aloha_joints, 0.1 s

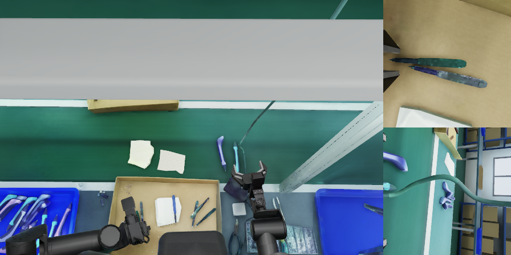R joints 18 -10 1 -108 -8 10 4, 462 -233 125, 95 13 -27, 14 -99 2, 107. L joints -30 70 -89 -133 122 -7 68, 171 210 42, 1 0 -100, 36 -93 0, 24. Camera 67 -5 1356, 41 1 -91, 1 -100 0
[-0.530, 1.227, -1.546, -2.329, 2.129, -0.124, 1.179, 0.23, 0.313, -0.181, 0.020, -1.878, -0.133, 0.182, 0.063, 1.00]

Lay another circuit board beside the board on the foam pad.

[-0.527, 1.224, -1.550, -2.318, 2.122, -0.116, 1.170, 0.23, 0.313, -0.181, 0.020, -1.878, -0.133, 0.182, 0.063, 1.00]
